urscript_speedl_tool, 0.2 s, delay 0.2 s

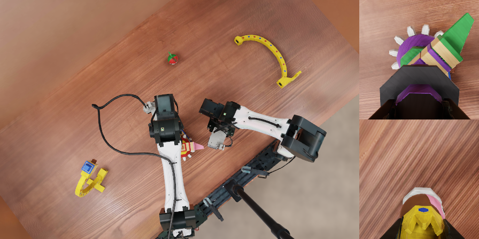R 152 1218 66, -8 97 -24, -94 0 34, 29. L -53 1065 79, -10 99 12, 89 3 45, 30. Camera 1273, 0 100 9, 100 0 0

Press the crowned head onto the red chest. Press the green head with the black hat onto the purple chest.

speedl(in_tool([0.000, 0.000, 0.000, 0.00, 0.00, 0.00]), a=5) # right
rq_move(255) # right
speedl(in_tool([-0.006, 0.000, -0.042, -0.06, 0.08, -0.05]), a=5) # left
rq_move(255) # left
